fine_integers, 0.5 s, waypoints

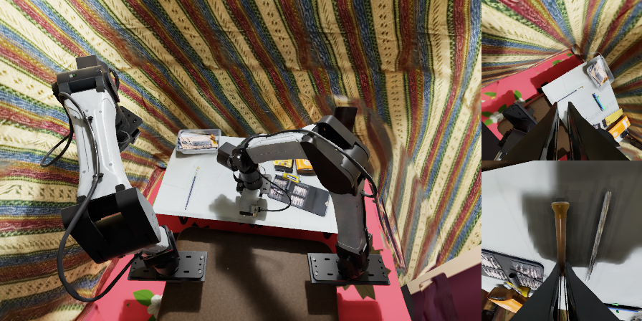R 231 -5 15, 12 -19 -97, 18 97 -17, 8. L 219 342 268, 34 14 -93, 82 -52 22, 16. Camera -229 43 746, 64 1 -77, 2 -100 0
23118,-504,1476,2612,29789,-2709,810,21940,34180,26830,26394,15076,5664,1555

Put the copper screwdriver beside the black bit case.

22991,-809,2240,2382,29729,-2728,196,21954,34183,26848,26388,15079,5640,1467
